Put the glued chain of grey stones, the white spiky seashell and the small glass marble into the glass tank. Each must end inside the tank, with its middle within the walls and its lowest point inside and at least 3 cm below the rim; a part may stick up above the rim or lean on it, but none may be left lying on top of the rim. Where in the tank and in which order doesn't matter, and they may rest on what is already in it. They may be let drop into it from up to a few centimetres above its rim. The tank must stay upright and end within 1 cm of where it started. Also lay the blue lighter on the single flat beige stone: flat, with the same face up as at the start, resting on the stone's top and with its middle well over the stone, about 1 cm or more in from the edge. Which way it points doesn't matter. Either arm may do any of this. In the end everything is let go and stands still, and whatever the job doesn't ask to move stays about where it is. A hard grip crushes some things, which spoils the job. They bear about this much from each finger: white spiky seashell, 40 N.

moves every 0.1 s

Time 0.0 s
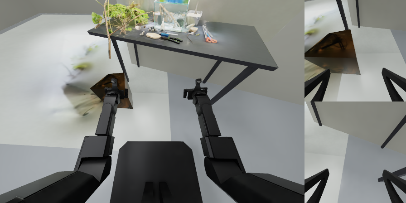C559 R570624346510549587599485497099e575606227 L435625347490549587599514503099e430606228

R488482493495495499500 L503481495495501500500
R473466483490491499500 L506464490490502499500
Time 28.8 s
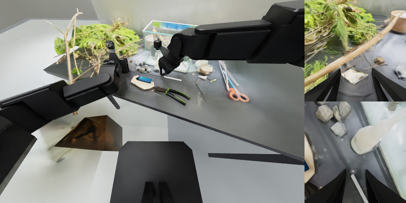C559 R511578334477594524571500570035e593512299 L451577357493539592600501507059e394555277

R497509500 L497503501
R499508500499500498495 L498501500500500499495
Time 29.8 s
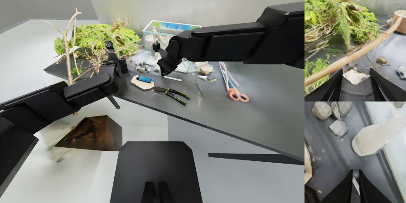C559 R511580334479595522571500570011e591513300 L450577356492541591600499509051e394556276

R503481499501500501495 L507490482501502500506
R502480499502499501495 L506489484501503500500
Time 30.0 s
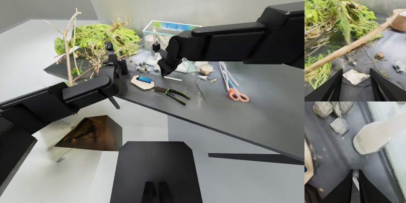C559 R511580333479596520571501571011e591513300 L451577353492541591600499509051e394556276

R501479499502499501506 L505487488502503501500
R503477502 L503487490502502501500
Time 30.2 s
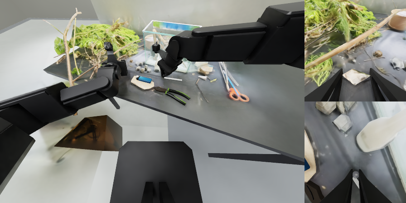C559 R511580332479596519571502571011e592513299 L451576351492541591600500509051e393555276

R503475504504500501500e507491496 L504489491e497500497
R502474505504500501500e507490496 L504489491e498502496
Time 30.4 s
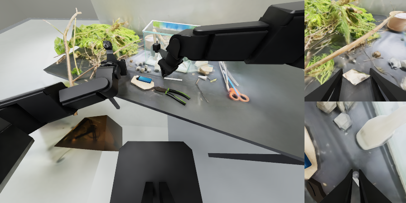C559 R511578332479596519571501571011e592513299 L451574350492540591600501508051e393555276

R501475505504500502500 L503494489
R502479503503500501500 L503493490
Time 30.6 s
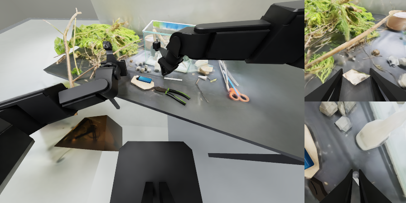C559 R511577332479596519571501571011e592513299 L452574349493541591600500508051e393556276

R502479504504500501500 L503493493
R502480504504499501500 L502494496
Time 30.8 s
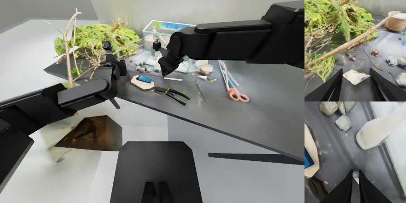C559 R512577331479596519571502570011e593513299 L452574348493541591600500508051e393556275

R501480505504499501500 L502495497
R502480506504500501500 L502495497
R502480506504500501500 L502495497
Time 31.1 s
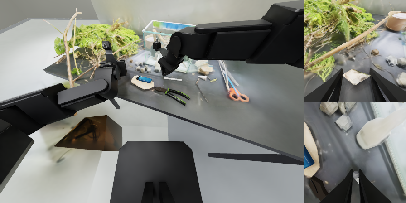C559 R512577331479596519571501571011e593512299 L452574348493541591600500508051e393555275

R501480506504500501500 L502495497
R501483505503500501500 L502496498
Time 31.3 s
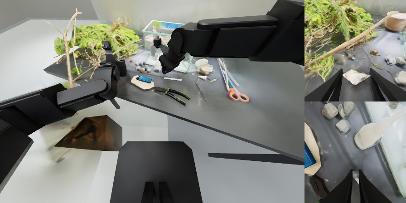C559 R512574332479595521571500571011e593511298 L452573347494540591600500507051e392555275

R500490502 L501497499
R501496500 L500498500
